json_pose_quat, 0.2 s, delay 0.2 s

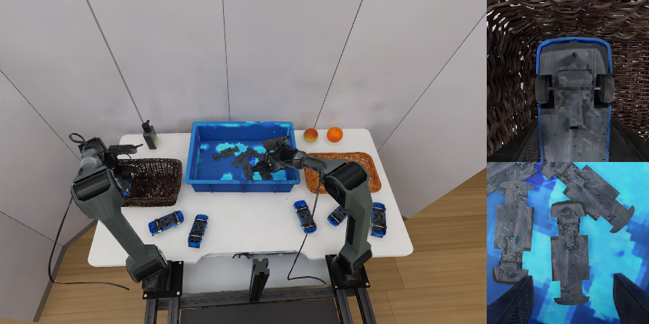R 387 -93 85, 36 9 -93, 25 -97 1, 60. L 340 478 106, 4 -5 -100, -1 -100 5, 49. Camera -192 35 1018, 55 -2 -84, -4 -100 0
{"right": {"position": [0.387, -0.093, 0.085], "rotation": [0.021, -0.974, -0.127, -0.188], "gripper": 0.060}, "left": {"position": [0.340, 0.478, 0.106], "rotation": [0.023, 1.000, -0.005, 0.018], "gripper": 0.049}}

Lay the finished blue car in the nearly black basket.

{"right": {"gripper": 0.061}, "left": {"position": [0.344, 0.482, 0.071], "rotation": [0.011, 0.999, -0.008, 0.038], "gripper": 0.039}}
